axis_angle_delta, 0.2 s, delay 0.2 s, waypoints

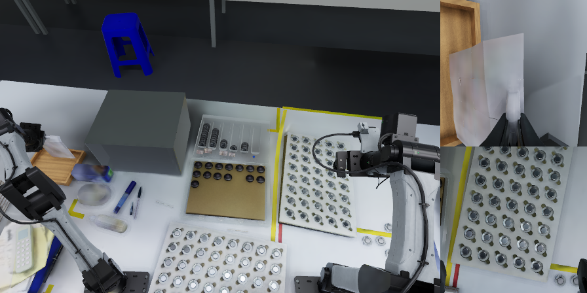R 279 -374 305, 45 2 -89, 2 -100 -1, 98. L 483 706 159, 61 17 -77, 79 -9 60, 8. Camera -102 -20 943, 57 3 -82, 3 -100 -2

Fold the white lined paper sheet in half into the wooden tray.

left position: 0.4 0.4 0.8; rotation: 0.78 -0.38 0.49 2.1; gripper: 0.0
